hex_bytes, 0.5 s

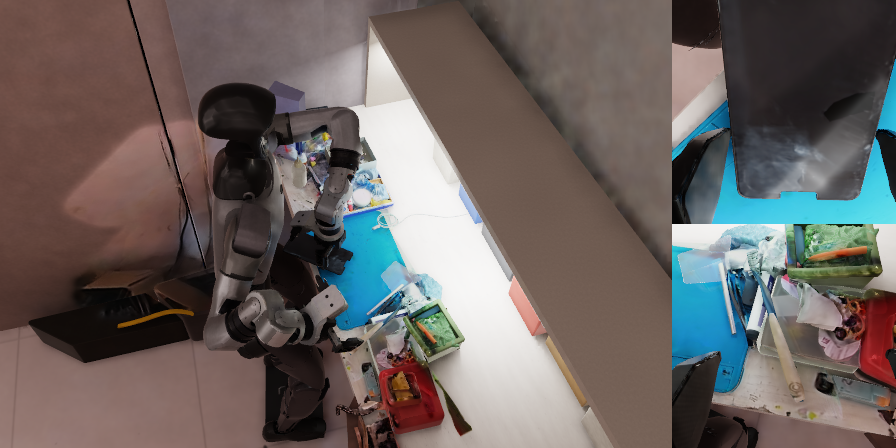R 27 1044 581, 72 59 37, 46 0 -89, 81. L -10 1167 831, 1 100 4, 45 -4 89, 70. Camera 1196, 0 78 62, 100 0 0

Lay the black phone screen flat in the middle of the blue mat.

80080080080080080000067280A7C47FB804C334A8
